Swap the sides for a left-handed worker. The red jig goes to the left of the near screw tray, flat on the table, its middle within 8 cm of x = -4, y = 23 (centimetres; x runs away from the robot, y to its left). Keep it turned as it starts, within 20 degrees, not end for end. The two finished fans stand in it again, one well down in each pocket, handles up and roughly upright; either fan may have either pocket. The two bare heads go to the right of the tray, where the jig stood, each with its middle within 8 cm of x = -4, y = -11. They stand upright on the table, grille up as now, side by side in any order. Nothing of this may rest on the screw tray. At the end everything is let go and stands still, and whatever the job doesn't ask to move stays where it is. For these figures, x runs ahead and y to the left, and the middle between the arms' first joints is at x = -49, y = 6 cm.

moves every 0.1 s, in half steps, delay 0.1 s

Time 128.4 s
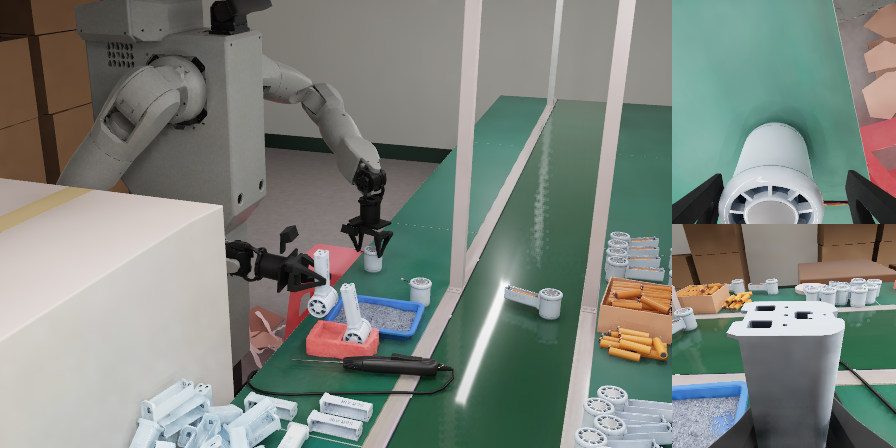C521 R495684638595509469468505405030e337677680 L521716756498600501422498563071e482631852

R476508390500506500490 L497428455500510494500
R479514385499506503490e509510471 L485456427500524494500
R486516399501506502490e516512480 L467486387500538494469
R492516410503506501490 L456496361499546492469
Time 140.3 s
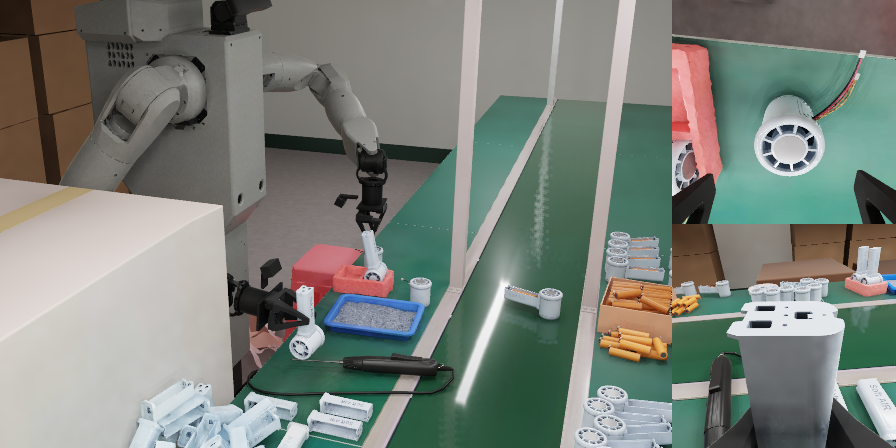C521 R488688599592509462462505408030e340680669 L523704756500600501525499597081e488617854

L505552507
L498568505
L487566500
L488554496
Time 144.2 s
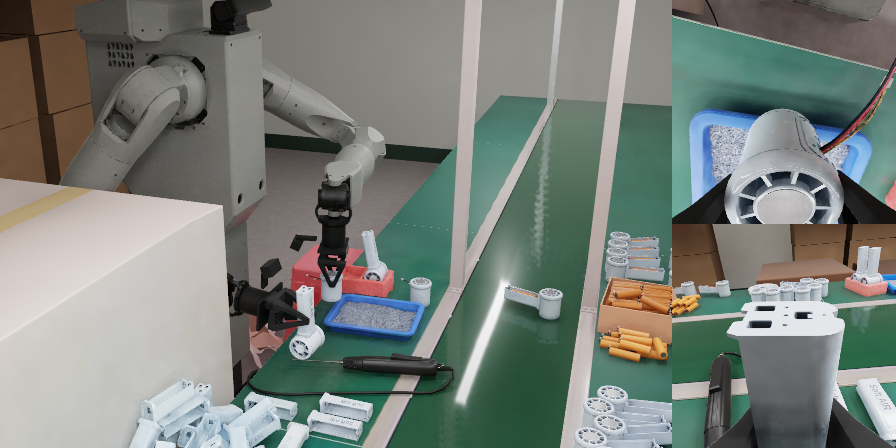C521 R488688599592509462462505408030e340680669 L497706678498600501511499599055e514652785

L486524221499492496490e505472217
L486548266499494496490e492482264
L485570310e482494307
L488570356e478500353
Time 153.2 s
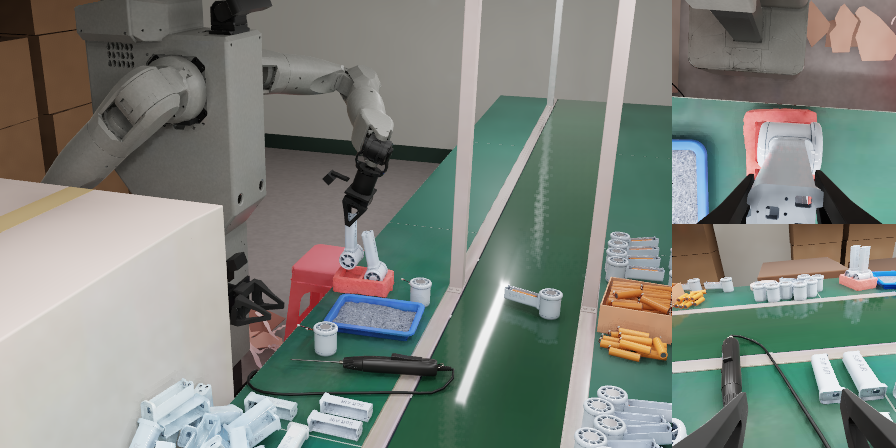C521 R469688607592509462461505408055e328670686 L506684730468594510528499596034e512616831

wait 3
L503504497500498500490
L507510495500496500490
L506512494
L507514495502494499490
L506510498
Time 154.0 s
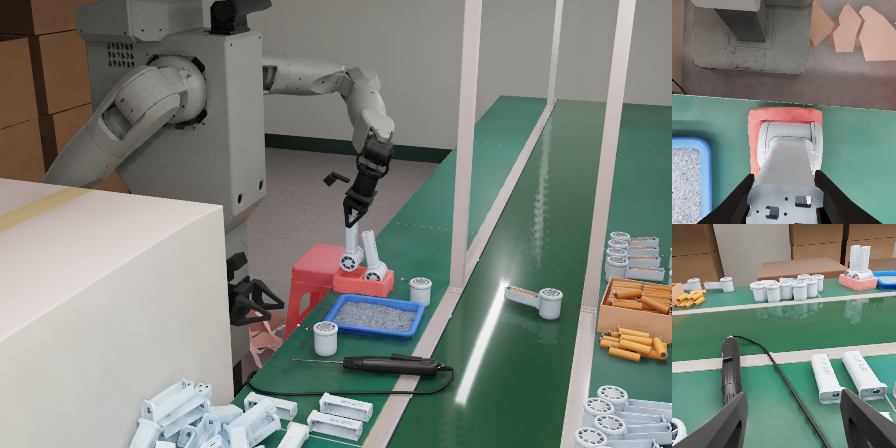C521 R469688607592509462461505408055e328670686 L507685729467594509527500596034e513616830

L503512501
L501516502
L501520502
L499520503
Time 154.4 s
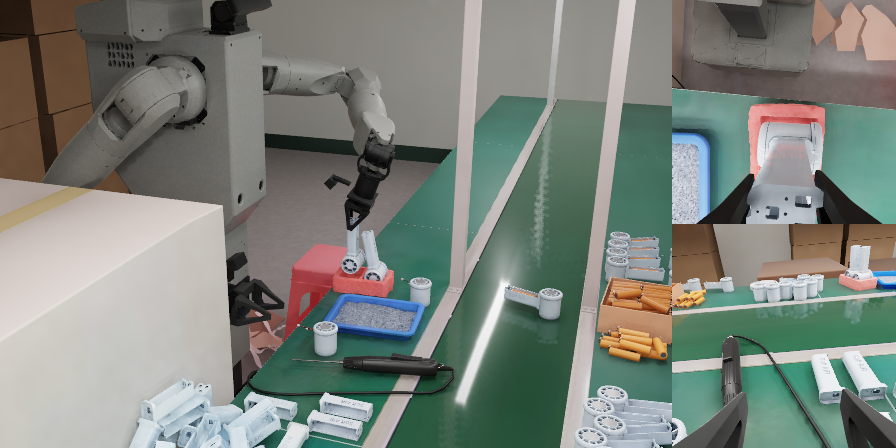C521 R469688607592509462461505408055e328670686 L507687728468594509525500597034e513617830

L499520504
L499514503
L501514502e494516502
L501516502e492518501
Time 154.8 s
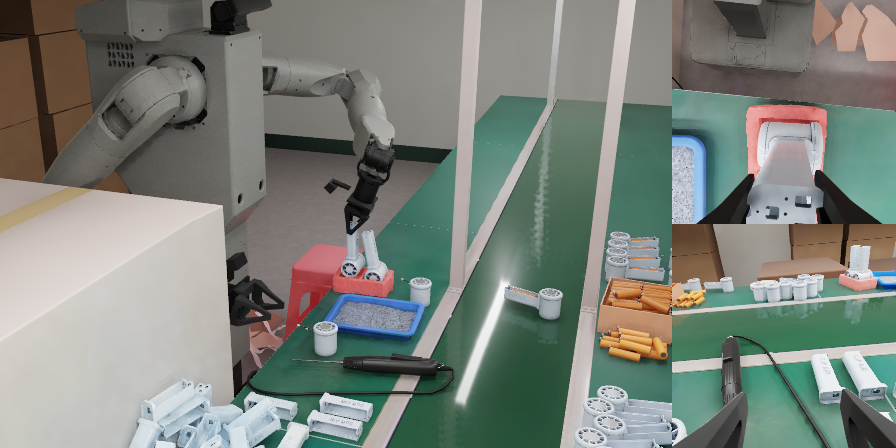C521 R469688607592509462461505408055e328670686 L507690728468594509525500597034e513618830

L498520505
L498520505
L501520504
L501514502
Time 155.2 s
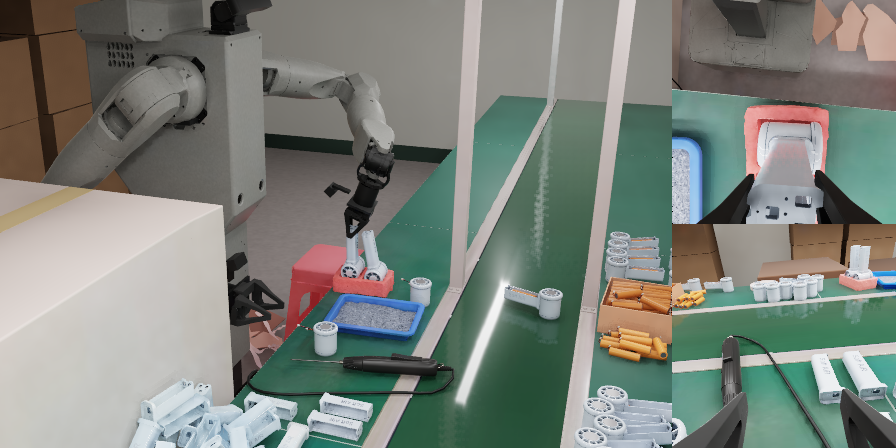C521 R469688607592509462461505408055e328670686 L507693728468594509525499597034e512621830

L499514503
L499516503
L499520503
L499514504
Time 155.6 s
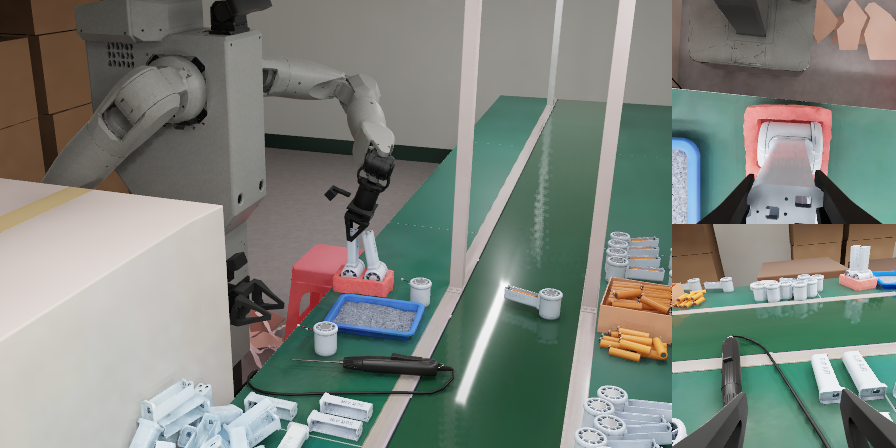C521 R469688607592509462461505408055e328670686 L507694728468594509525500597034e512622829

L500500500
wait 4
L501502502500500500518
L501502502500500500518
L501502502500500500515
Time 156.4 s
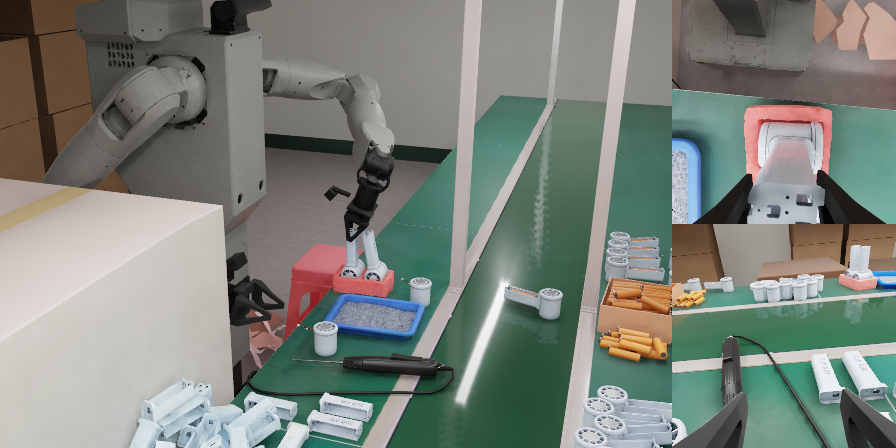C521 R469688607592509462461505408055e328670686 L507695728468594509525499597043e512622829

hold
L500480500
L500462500
L506442498500500500531
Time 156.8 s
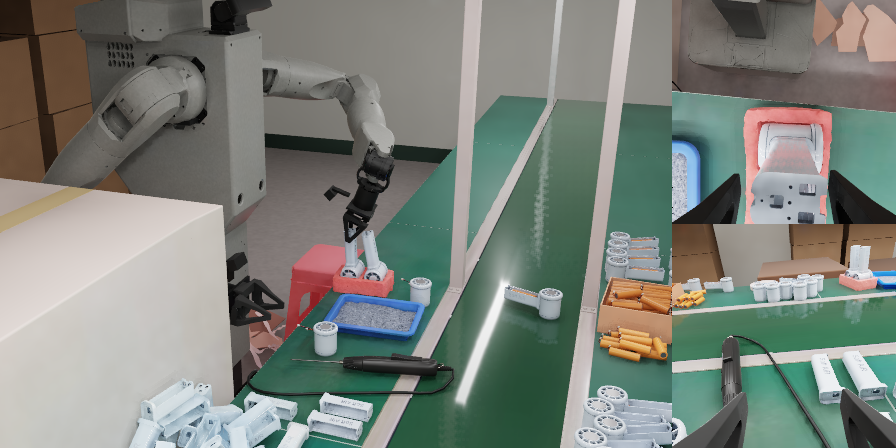C521 R469688607592509462461505408055e328670686 L506694728467594509525499597051e512621829

L518426492499498496531
L545444478501480491518
L564470465502462489500
L582490457505450485500
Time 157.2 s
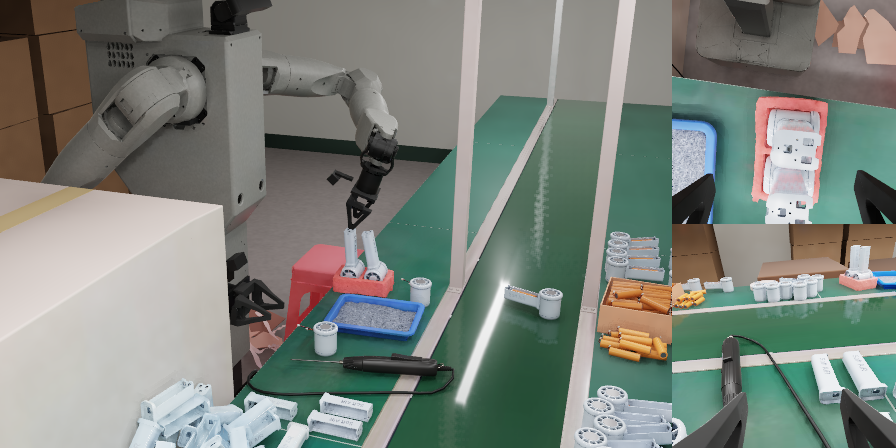C521 R469688607592509462461505408055e328670686 L511682725469595507516498599081e514617828

L587496446505448485500
L588498442505446485500
L592496441505446483500
L592496442505446483500e533490448
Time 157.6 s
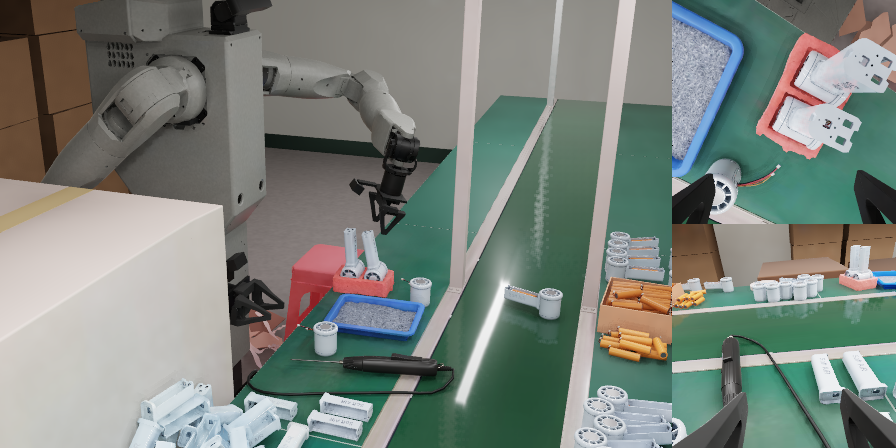C521 R469688607592509462461505408055e328670686 L528683716476597501477493597081e519618821

L590498443505446483500e532490445
L585512447505446483500
L577532448505448485500
L551562463506450487500
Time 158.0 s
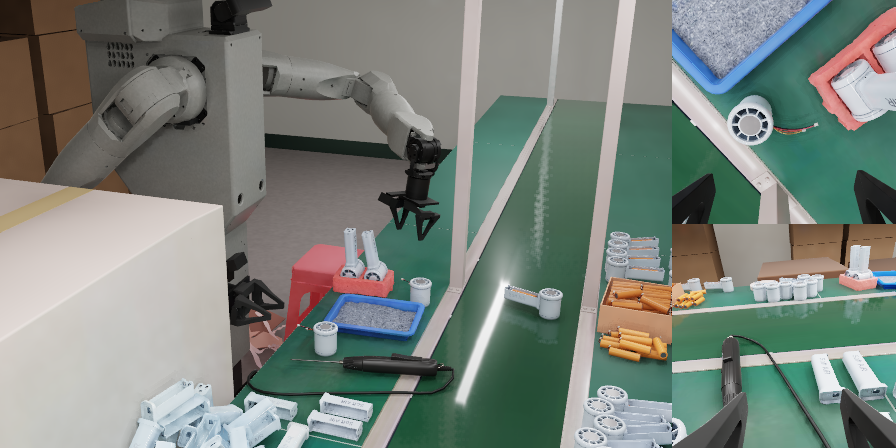C521 R469688607592509462461505408055e328670686 L547684705489599498440495580081e524618811

L526582476506452487500
L498582494506462494500
L492572501505470496500
L496544501502480495500
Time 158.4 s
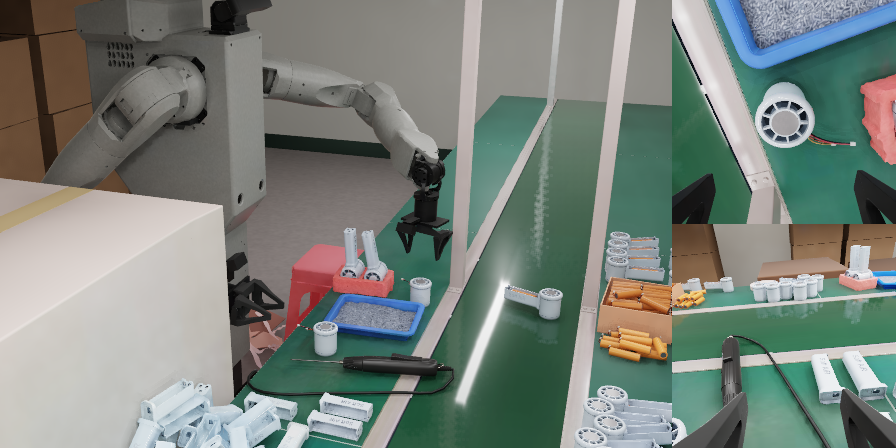C521 R469688607592509462461505408055e328670686 L553698702498600500417498556081e524624805

L497528499501486497500
L499512498500494500500
L501500496
L501496497
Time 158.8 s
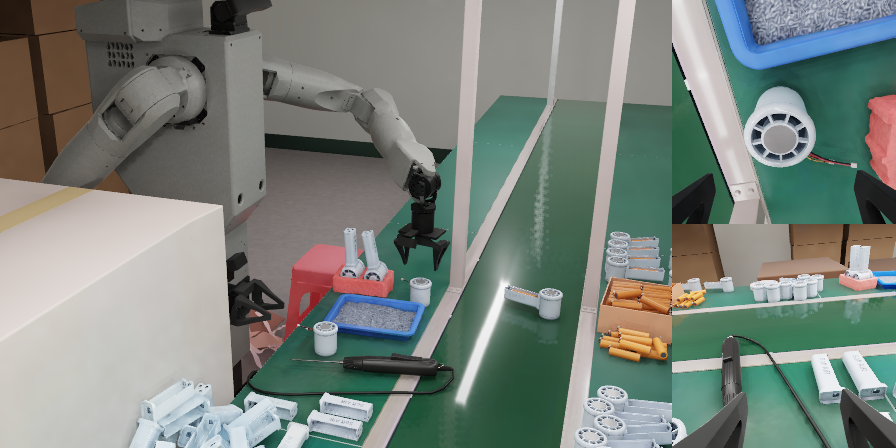C521 R469688607592509462461505408055e328670686 L552704702499600501413499549081e523628804

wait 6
L499514496
L500530494
L499552492
L492570494
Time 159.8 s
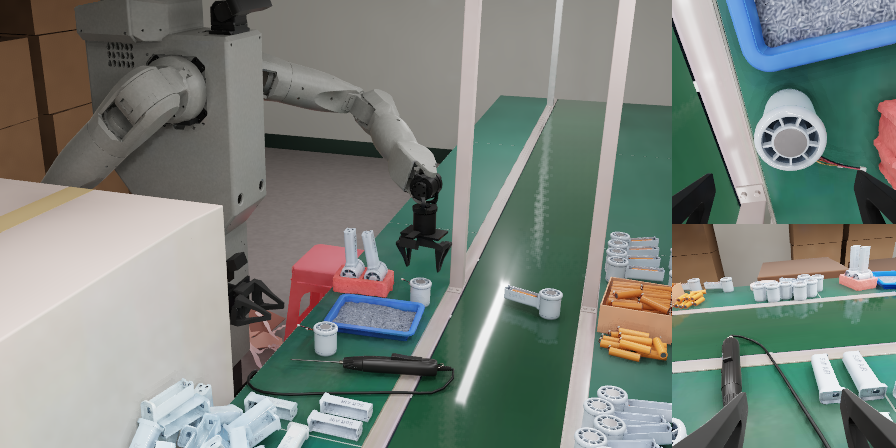C521 R469688607592509462461505408055e328670686 L554706701500600500413500549081e523629803

L489568500
L490558501
L496538501e487530494
L498526501e488524496
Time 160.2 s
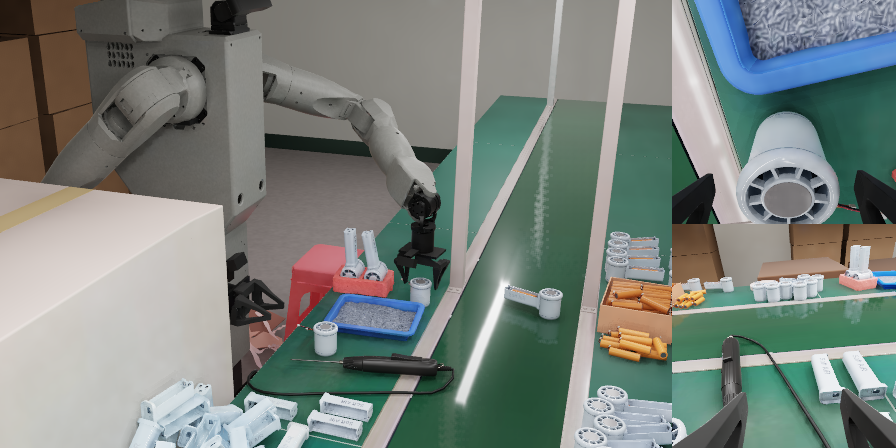C521 R469688607592509462461505408055e328670686 L553717700500600500413500549081e521635801

L494516500500500500460
L494510502500500500460
L496504501500500500473
L498504501500500500485
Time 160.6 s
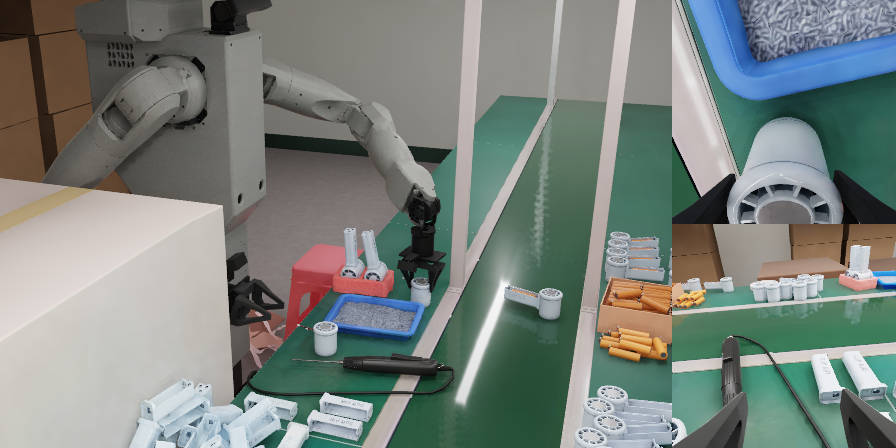C521 R469688607592509462461505408055e328670686 L553719700500600500413500549056e520637800

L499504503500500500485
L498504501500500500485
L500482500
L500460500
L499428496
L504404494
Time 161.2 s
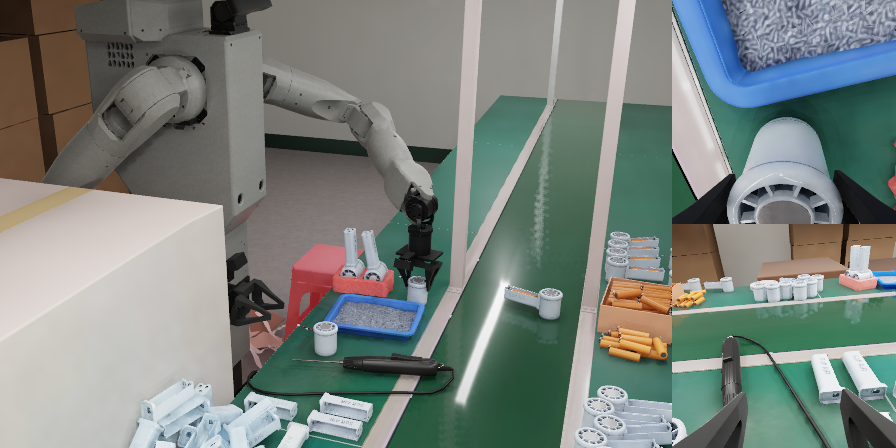C521 R469688607592509462461505408055e328670686 L550716700498600500413498550056e520636800

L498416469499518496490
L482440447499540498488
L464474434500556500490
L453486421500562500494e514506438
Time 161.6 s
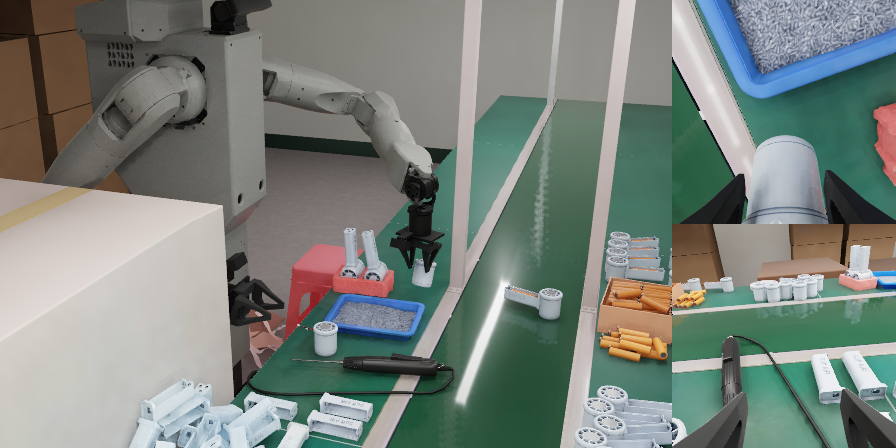C521 R469688607592509462461505408055e328670686 L549703694500600500423500564041e524630798

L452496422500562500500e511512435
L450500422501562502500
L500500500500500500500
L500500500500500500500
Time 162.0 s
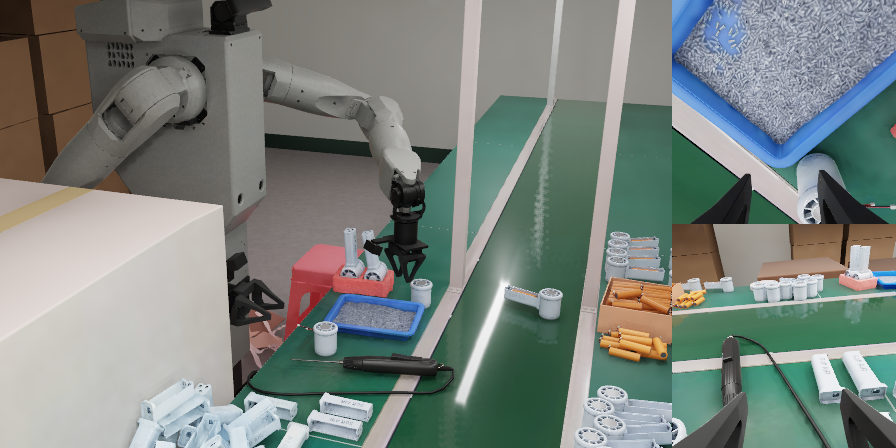C521 R469688607592509462461505408055e328670686 L539703680499600500453500588038e526631788

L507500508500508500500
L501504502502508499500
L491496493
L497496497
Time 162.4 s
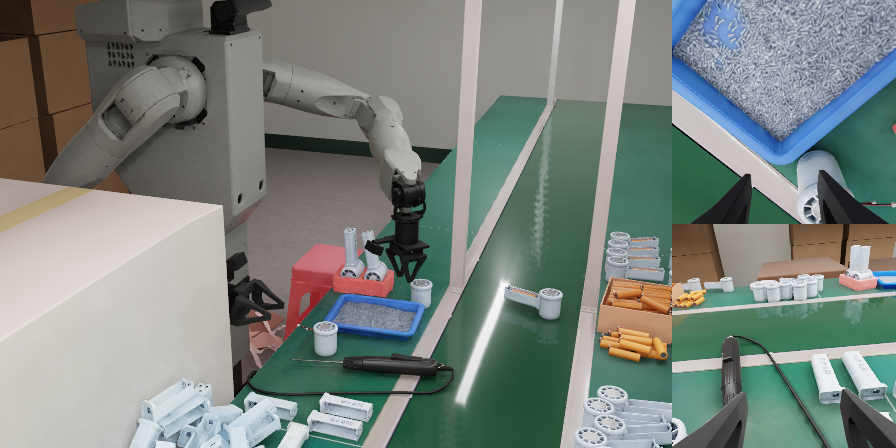C521 R469688607592509462461505408055e328670686 L541703681500600500454500589038e526631788

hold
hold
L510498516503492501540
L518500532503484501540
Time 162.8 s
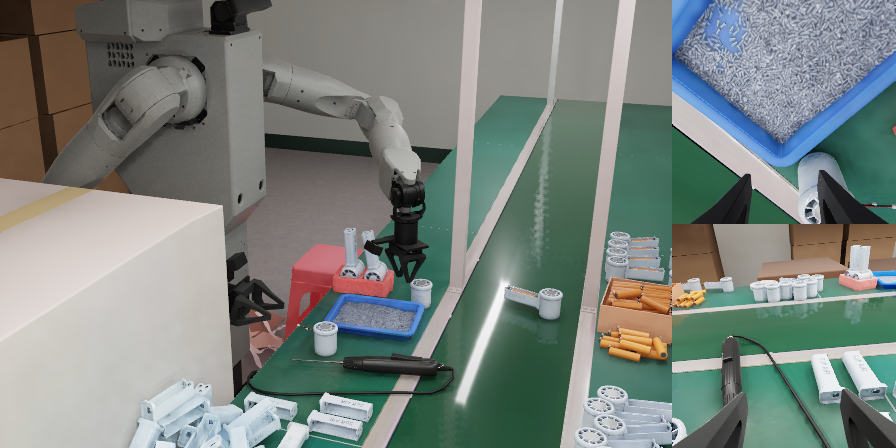C521 R469688607592509462461505408055e328670686 L540703681499600500454500589045e526631788

L532502556502472499529
L545502575502464499510
L545504573502466499500
L532508563500474500500
